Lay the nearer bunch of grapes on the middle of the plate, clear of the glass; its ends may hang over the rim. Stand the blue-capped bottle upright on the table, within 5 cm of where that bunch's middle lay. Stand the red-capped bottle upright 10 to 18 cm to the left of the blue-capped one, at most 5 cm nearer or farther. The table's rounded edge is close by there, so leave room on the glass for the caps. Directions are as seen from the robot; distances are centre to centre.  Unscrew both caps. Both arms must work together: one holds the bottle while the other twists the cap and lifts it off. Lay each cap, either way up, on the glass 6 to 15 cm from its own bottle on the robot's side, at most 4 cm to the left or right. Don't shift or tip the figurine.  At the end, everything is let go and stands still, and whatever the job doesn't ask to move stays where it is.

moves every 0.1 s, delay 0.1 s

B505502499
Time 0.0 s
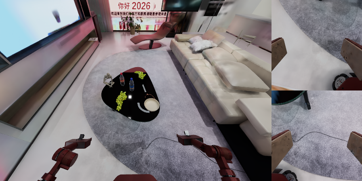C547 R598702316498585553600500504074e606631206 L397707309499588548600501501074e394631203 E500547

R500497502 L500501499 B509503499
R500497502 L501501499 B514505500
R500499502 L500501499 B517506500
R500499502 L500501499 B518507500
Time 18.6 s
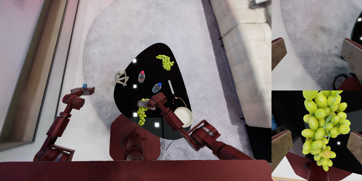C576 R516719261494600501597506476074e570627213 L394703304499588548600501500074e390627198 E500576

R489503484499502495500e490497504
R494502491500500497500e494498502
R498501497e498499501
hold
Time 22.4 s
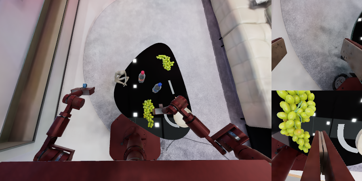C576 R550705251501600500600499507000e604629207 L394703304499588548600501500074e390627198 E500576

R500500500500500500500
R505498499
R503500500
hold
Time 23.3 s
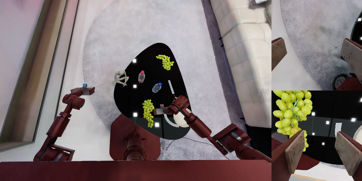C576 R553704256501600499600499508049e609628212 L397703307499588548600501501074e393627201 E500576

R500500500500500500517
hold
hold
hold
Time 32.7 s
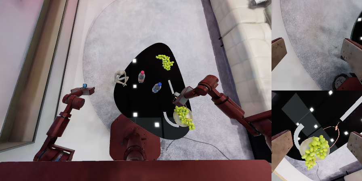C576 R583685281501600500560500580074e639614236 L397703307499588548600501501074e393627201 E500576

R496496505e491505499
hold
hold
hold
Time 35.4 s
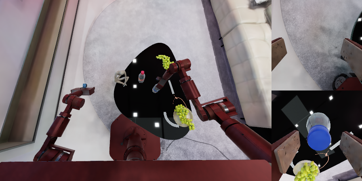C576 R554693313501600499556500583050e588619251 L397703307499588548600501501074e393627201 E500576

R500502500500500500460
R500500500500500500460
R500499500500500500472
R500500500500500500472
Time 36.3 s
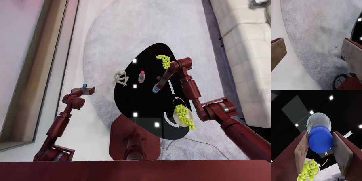C576 R553688312501600499554500584029e587619251 L397703307499588548600501501074e393627201 E500576

R489487481499491500490e492505487
R496498494
hold
hold
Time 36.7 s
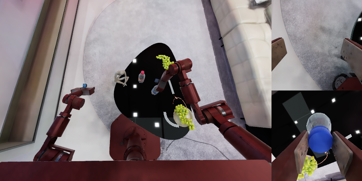C576 R549683306501600499544501590029e585621246 L397703307499588548600501501074e393627201 E500576

hold
R493505487500498499490e498504490
R474515454500495498490e490512468
R453521418499492498490e482517445
R440516398499490500490e479514433
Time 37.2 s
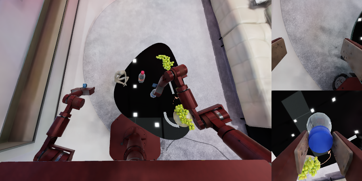C576 R542687293504600499540499592029e583624238 L397703307499588548600501501074e393627201 E500576

R443504403500490502490e481508437
R462498434500494502490e487503457
R485499474e494500483
R497500496
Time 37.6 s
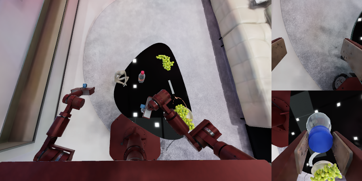C576 R522689260501600499529500596029e576627216 L397703307499588548600501501074e393627201 E500576

hold
hold
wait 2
L507501501501502500500e500500500
L525505502502508499500e501500500
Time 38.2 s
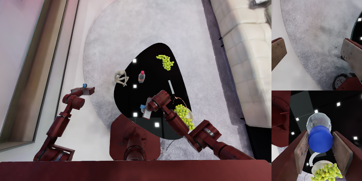C576 R523689260502600499529500596029e576627216 L397702307499588548600501501074e393627201 E500576

L548509502504515497500e503500501
L570511500506520496500e504500501
L588512494507525494500e505500502
L600511483508528493500e506500502
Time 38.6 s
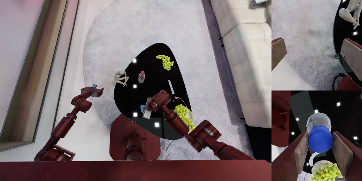C576 R523689260502600499529500596029e576627216 L421706308516583553597497475074e394626202 E500576

L605508472510529492500e507499501
L606507459511529491500e508499500
L601503450511528490500e509500500
L592499442511527490500e510500500
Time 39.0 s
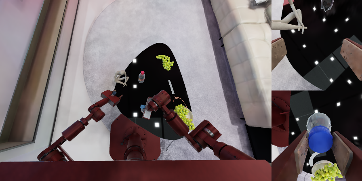C576 R523689260502600499529500596029e576627216 L467710294549571550576494435074e398626202 E500576

L580496439511523490500e509499499
L565495440510519491500e509499499
L553492445509517491500e508499499
L539492454507513492500e506500500
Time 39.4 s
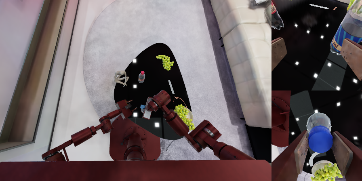C576 R523689260502600499529500596029e576627216 L500708269574555540549497413074e402626202 E500576

L525494466506509495500e505500499
L513497481503504497500e502500499
L505499493e501500500
hold
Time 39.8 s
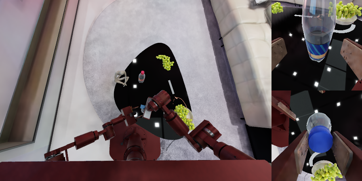C576 R523689260502600499529500596029e576627216 L510707256581547534539501408074e404626202 E500576

hold
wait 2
R500504500 L505503500
R500508500 L510506500500501501500
R500508500 L511506499
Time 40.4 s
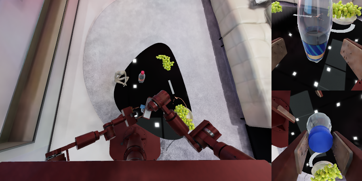C576 R522690260501600500530500596029e576627216 L511708256581547534538500408074e405626202 E500576

R500507500 L510505501
R500505500 L509504504
R500504500 L508504504
R500504500e505501505 L508504503
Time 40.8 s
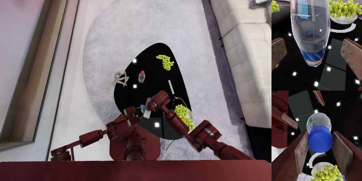C576 R523693260501600500530500595029e577627216 L515710256581548533537501407074e411626205 E500576

R500504500e506501506 L507503503
R501503500 L506502503
R501503500 L505502503
L505502503
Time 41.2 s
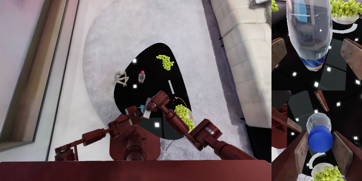C576 R522694260501600500530500595029e578627217 L518712257581548533537501407074e415626207 E500576

L504502502
L504502502
L504502502
L504501502
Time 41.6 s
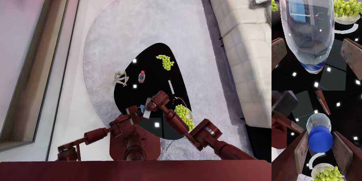C576 R522694260501600500530500595029e578628217 L520713258581548533537501407074e418625209 E500576

L503501501
Re504500505 L502501501
Re504500506 L502502501
L502501501
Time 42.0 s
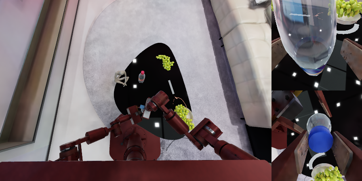C576 R522694260501600500530500595029e579628218 L521713259581548533537501407074e420625210 E500576

L503500501
L502501501
L502501501
L502501501
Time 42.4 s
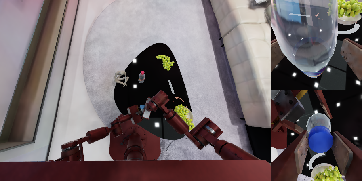C576 R522694260501600500530500595029e579628218 L522714259581548533537501407074e422624211 E500576

L502501502
L502501502e501499507
L502500501e501499506
L501501502
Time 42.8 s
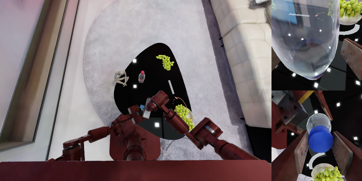C576 R522694260501600500530500595029e579628218 L523714259581548533537500407074e424624212 E500576

L502501501
Re504500505 L502501501
Re504500505 L501500500500500500460
L500500500500500500460
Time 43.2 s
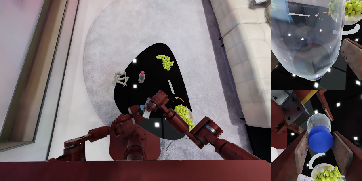C576 R522694260501600500530500595029e580628219 L523715260581548534538501407068e425623213 E500576

L500500500500500500460
L500500500500500500460
L500500500500500500460
hold
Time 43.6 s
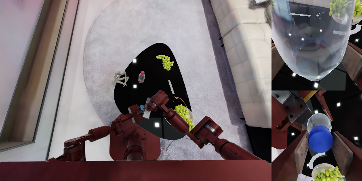C576 R522694260501600499530500595029e580628220 L523715260581548534538500408062e425623214 E500576

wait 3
R500499500500478500490
R500499500500456500490
R501500501500451500490
R501500501500451500490
R500499501500452500490
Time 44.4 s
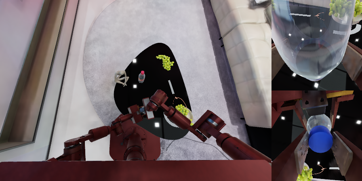C576 R522694260501600500468501595029e585627228 L523715260581548534538501408062e425623213 E500576

R500499501500452499490
R500498501500466499490
R500497502500480500490e498501495
R500497501500482500490e496503489
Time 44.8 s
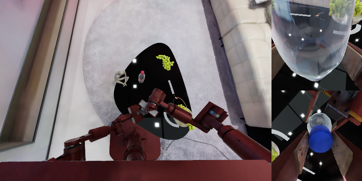C576 R522694260501600500419501559029e589626237 L523715260581548534538500408062e425623213 E500576

R500498498500483500490
R501497500500482500490
R501497500500482500490
R500496500500483500490e497501493
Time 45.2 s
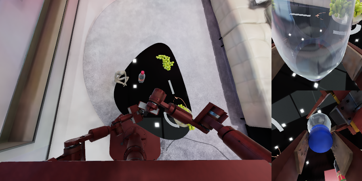C576 R522692260501600500406501535029e588626236 L523715260581547534538500408062e425623213 E500576

R500496500500482500490e495502490
R500498499500491500490
hold
hold
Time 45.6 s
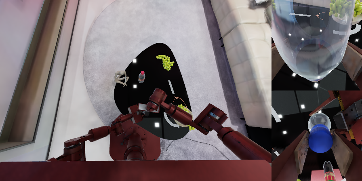C576 R522691260501600500401501516029e588626235 L523715260581548534538500408062e425623213 E500576

hold
R500493500
R500486501
R500479482500500502490
R500473463501500504490e505507470
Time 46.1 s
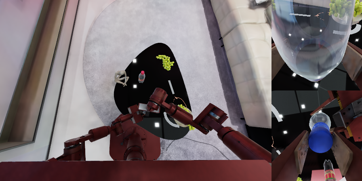C576 R522687259501600500401501516029e588626234 L523715260581548534538501407062e425623213 E500576

R500472456501499504490e504508464
R501474454501500504490
R500484475
R500497495
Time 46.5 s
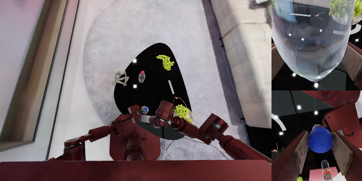C576 R522676242494600502401494516029e590629223 L523715260581548534538501407062e425623213 E500576

hold
hold
hold
L500500500500500500514
L500500500500500500513
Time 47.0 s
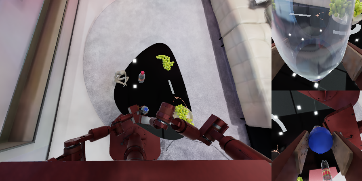C576 R522675241494600502401494515029e590629222 L523715260581548534538501407064e425623213 E500576

L500500500500500500507
hold
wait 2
L483487493
L464475486
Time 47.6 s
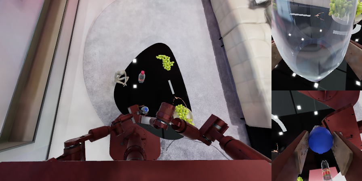C576 R522675241494600502401494516029e590629222 L523713259582547533538500407075e422624212 E500576

L457471482
L456473481
L457473482
L458472483
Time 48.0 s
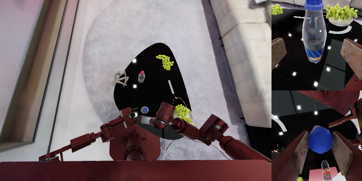C576 R522675241494600502401494515029e590629222 L506701253582547534538500408075e396625197 E500576

L458473482
L457473481
L474487489
L493499495
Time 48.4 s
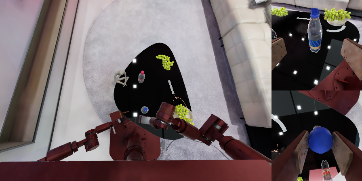C576 R522675241494600502401494515029e590629222 L489690246581547534538500408075e378619187 E500576

hold
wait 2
R499503500e499500500
R495511502499500500490e499500498
R490521504498501501490e497500496
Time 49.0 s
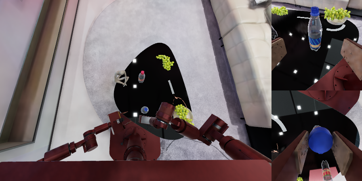C576 R522677242495600502401494516029e590629222 L488690245581548534538500407075e377618186 E500576

R488531505e497500494
R488539505499501502490e497500493
R489547504e496500492
R493554503499501500490e494500492
